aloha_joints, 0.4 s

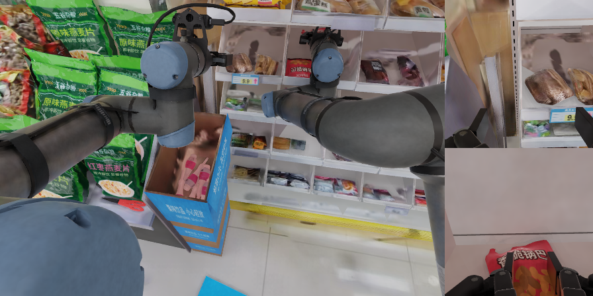R joints -71 -144 -75 20 68 6, 941 -201 31, 95 -7 -31, -7 -100 0, 35. L joints -89 -99 -116 0 85 3, 663 138 143, 82 -7 -57, -9 -100 0, 87. Camera 79 -2 609, 52 12 -84, 12 -99 -6
[-1.545, -1.728, -2.029, 0.002, 1.484, 0.046, 0.99, -1.235, -2.518, -1.304, 0.345, 1.192, 0.112, 0.40]

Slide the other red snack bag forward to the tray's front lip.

[-1.545, -1.728, -2.029, 0.002, 1.484, 0.046, 1.00, -1.223, -2.480, -1.386, 0.364, 1.133, 0.145, 0.40]
